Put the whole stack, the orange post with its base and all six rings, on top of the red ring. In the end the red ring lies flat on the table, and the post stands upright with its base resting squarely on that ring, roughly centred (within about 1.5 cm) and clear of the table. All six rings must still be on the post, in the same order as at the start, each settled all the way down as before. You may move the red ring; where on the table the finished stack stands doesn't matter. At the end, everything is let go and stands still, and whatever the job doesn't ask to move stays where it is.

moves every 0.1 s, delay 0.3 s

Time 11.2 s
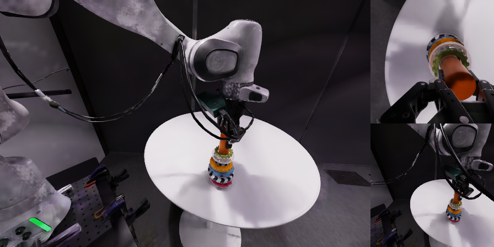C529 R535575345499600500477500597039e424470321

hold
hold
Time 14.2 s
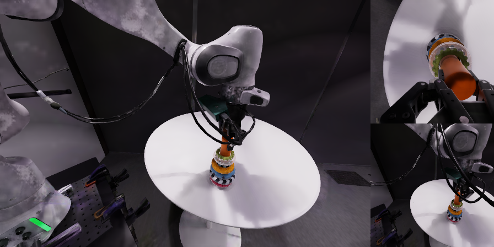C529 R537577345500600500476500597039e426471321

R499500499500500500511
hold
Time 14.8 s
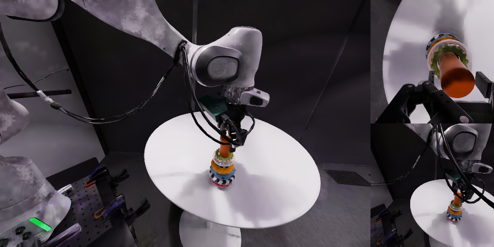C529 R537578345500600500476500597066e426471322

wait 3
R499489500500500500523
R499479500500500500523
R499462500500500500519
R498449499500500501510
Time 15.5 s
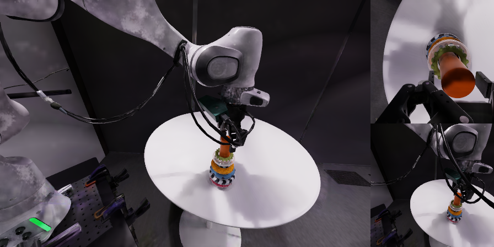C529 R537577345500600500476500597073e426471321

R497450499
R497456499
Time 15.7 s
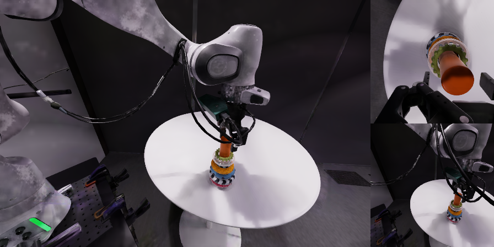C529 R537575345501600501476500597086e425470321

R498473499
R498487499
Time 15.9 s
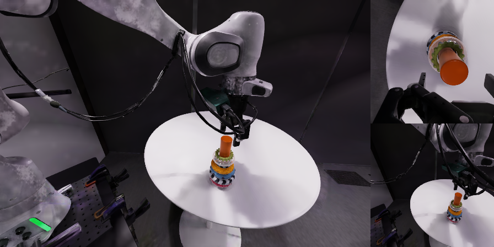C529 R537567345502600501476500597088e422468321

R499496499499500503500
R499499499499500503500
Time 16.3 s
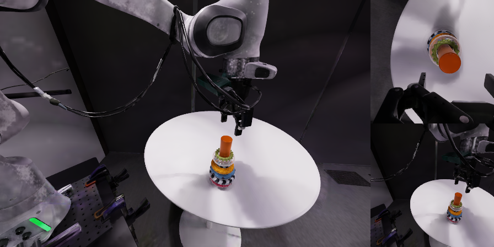C529 R537561345502600501476499597088e420467320

hold
R503499500
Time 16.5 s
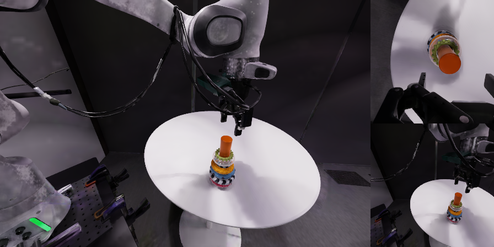C529 R536560345501600501476499597088e420467320

R503501500
R503502500
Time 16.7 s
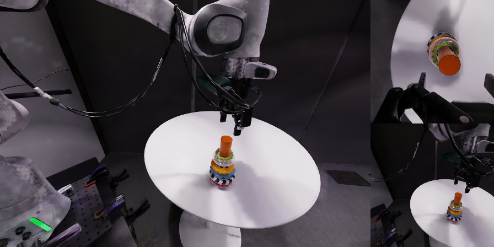C529 R536560345500600501476499597088e421467320

R501502500
hold
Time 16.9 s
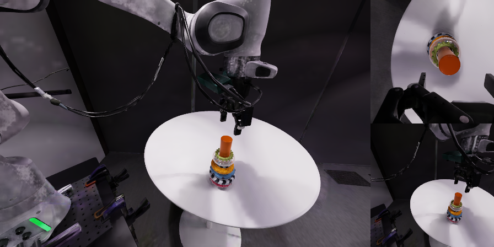C529 R536560345500600501476499597088e421467320

hold
hold
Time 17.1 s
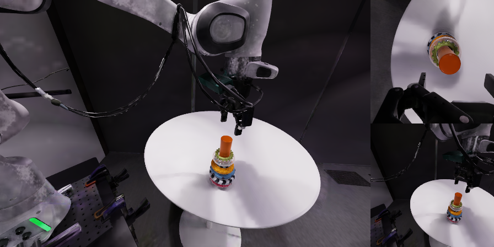C529 R537560345500600500476499597088e422468320

hold
hold
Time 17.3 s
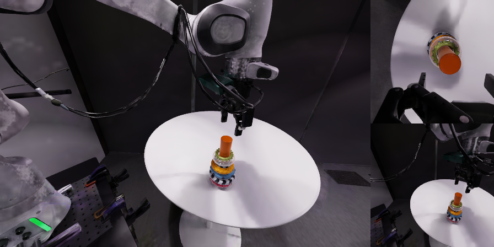C529 R537561345500600500476499597088e422468320

hold
hold
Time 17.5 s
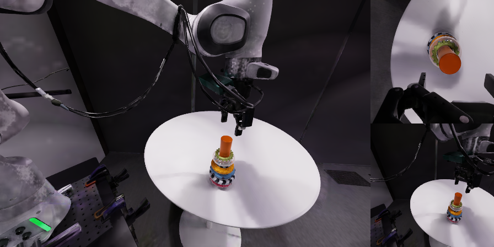C529 R537561345500600500476499597088e422468320

hold
hold
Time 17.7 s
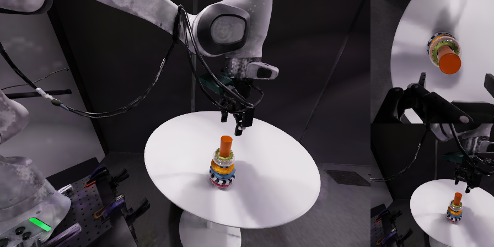C529 R537561345500600500476499597088e422468320

hold
hold
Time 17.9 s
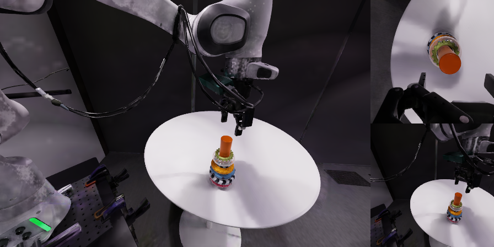C529 R537561345500600500476499597088e422468320

hold
hold
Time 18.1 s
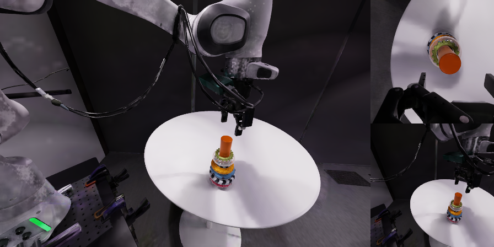C529 R537561345500600500476499597088e422468320

hold
hold
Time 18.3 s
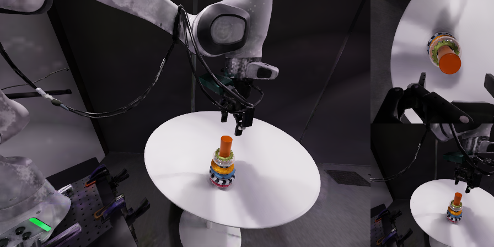C529 R537561345500600500476499597088e422468320

done
